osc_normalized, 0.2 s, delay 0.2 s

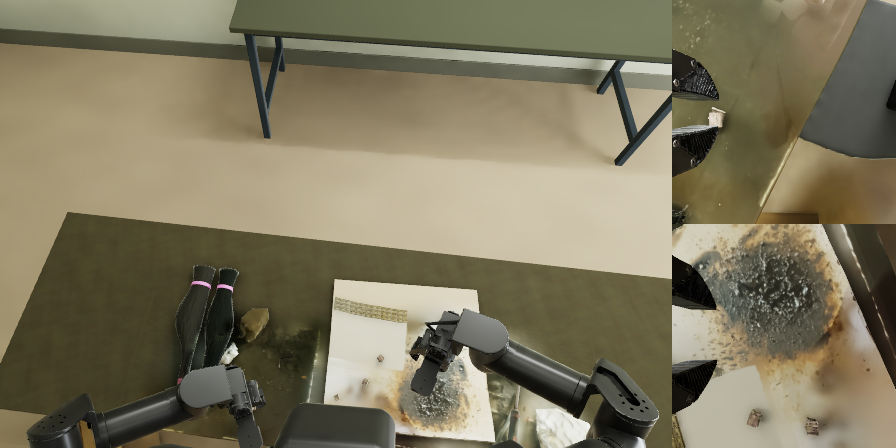R 321 -242 137, 0 -1 -100, 47 88 -1, 46. L 224 223 44, 1 -1 -100, -33 94 -1, 23. Camera 27 4 1374, 50 0 -87, 0 -100 1

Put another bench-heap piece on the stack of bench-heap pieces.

[0.000, 0.000, 0.000, 0.000, 0.000, 0.000, 0.13, 0.001, 0.003, -0.015, 0.000, 0.000, 0.000, 0.55]
